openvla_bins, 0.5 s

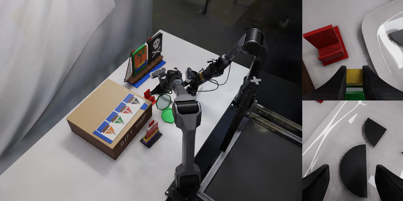R 186 -66 1450, -64 41 64, 8 -80 59, 54. L 52 -48 1361, -21 25 94, 86 -41 30, 20. Camera 1158, 0 -61 -79

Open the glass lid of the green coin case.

125 130 133 128 128 128 139 128 129 128 127 128 126 83
